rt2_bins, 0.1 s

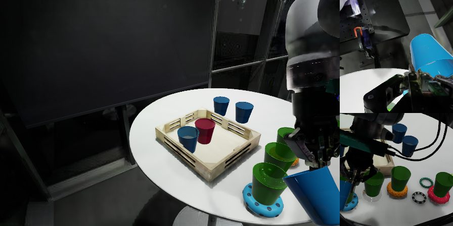R 346 198 167, -43 23 -88, 33 94 8, 5. Camera 286 563 448, 76 -42 -49, -51 -86 -4

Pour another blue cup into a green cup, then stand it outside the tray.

0 130 128 128 132 142 128 255
